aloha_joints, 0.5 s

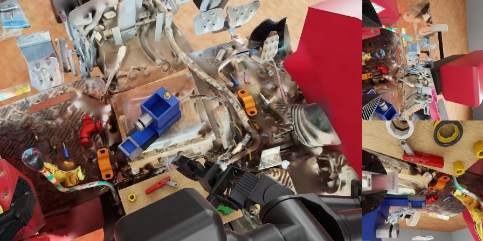R joints 23 -66 32 -150 57 33 25, 330 -120 152, 71 43 -56, 51 24 83, 26. L joints -69 169 -2 -136 170 50 -2, 268 232 610, 82 -11 -56, -15 -99 -2, 103. Camera 7 4 1167, 41 -16 -90, -38 -93 0
[-1.201, 2.943, -0.031, -2.377, 2.971, 0.876, -0.038, 1.00, 0.400, -1.147, 0.557, -2.615, 0.996, 0.584, 0.442, 0.25]

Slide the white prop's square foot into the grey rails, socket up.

[-1.201, 2.943, -0.031, -2.377, 2.971, 0.876, -0.038, 1.00, 0.186, -1.128, 0.661, -2.569, 1.293, 0.374, 0.688, 0.00]
